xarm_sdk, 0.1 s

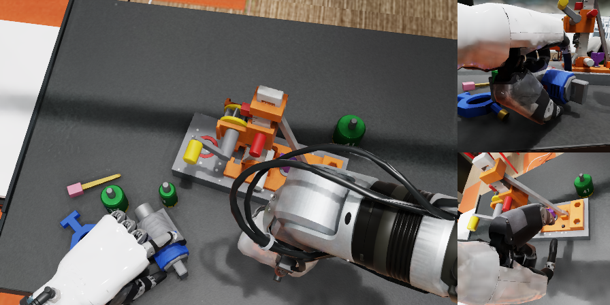R 312 -100 130, 73 -24 -63, -59 23 -77, 26, tips 10 84 183, 0 125 182, -11 82 116, -28 85 117, -46 87 119. L 254 66 35, 38 -60 -70, -64 38 -67, 50, tips 6 -67 187, -4 -136 182, -16 -84 118, -33 -83 117, -51 -87 118. Camera 93 -33 765, 40 6 -91, 14 -99 0
right.set_servo_cartesian([311.6, -100.2, 130.0, -129.3, 1.3, -109.5])
right.set_gripper_position(235)
right.move_thumb(10.5, 84.0, 182.6)
right.move_index(-0.3, 125.2, 182.3)
right.move_middle(-10.7, 82.2, 116.2)
right.move_ring(-28.1, 84.6, 116.9)
right.move_little(-46.0, 86.9, 118.8)
left.set_servo_cartesian([254.2, 66.4, 34.7, -136.5, -14.2, -133.5])
left.set_gripper_position(432)
left.move_thumb(5.8, -67.2, 186.9)
left.move_index(-3.9, -136.1, 182.3)
left.move_middle(-15.7, -83.5, 118.1)
left.move_ring(-33.0, -83.1, 116.6)
left.move_little(-50.8, -86.7, 117.7)

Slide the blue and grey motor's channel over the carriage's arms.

right.set_servo_cartesian([311.4, -100.4, 129.7, -129.4, 1.2, -109.6])
right.set_gripper_position(310)
right.move_thumb(10.4, 84.5, 182.4)
right.move_index(-0.3, 124.6, 182.1)
left.set_servo_cartesian([254.0, 66.4, 34.3, -136.6, -14.2, -133.5])
left.set_gripper_position(377)
left.move_index(-3.9, -136.4, 182.3)
left.move_middle(-15.6, -83.6, 117.9)
